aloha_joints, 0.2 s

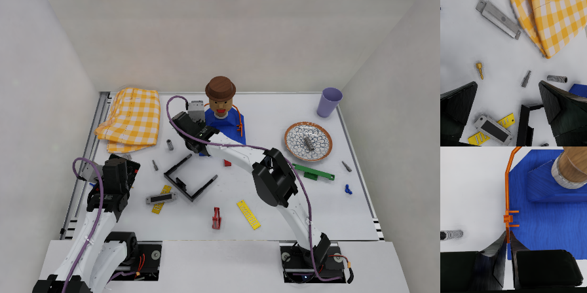R joints 51 133 116 -28 38 32, 437 94 110, 82 5 -58, 6 -100 -1, 4. L joints -1 45 24 -20 -26 -62, 255 346 103, 68 43 -59, 73 -45 52, 96. Camera -139 -17 935, 53 2 -85, 1 -100 -2
[-0.021, 0.789, 0.423, -0.350, -0.449, -1.074, 1.00, 0.893, 2.323, 2.018, -0.487, 0.664, 0.554, 0.04]

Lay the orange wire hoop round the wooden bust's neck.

[-0.021, 0.789, 0.423, -0.350, -0.449, -1.074, 1.00, 0.883, 2.348, 2.112, -0.655, 0.622, 0.616, 0.00]
